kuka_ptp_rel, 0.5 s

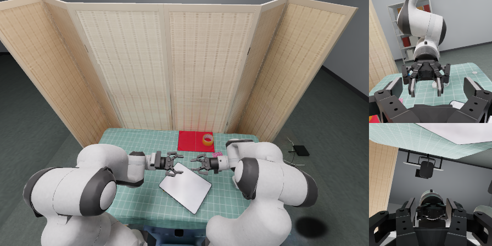R joints -36 13 25 -143 71 94 -30, 399 -79 208, -7 99 -12, -98 -9 -18, 44. L joints -25 -4 22 -155 -93 100 118, 373 -11 254, 6 -99 -11, -98 -4 -19, 84. Camera -61 -51 1063, 69 4 -72, 7 -100 0

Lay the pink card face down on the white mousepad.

R: PTP_REL {A1 0.31, A2 1.78, A3 1.41, A4 -0.70, A5 2.27, A6 -1.12, A7 -1.74}
R: GRIP(44.4)
L: PTP_REL {A1 0.14, A2 2.60, A3 0.04, A4 0.22, A5 -2.04, A6 -3.94, A7 2.24}
L: GRIP(84.4)
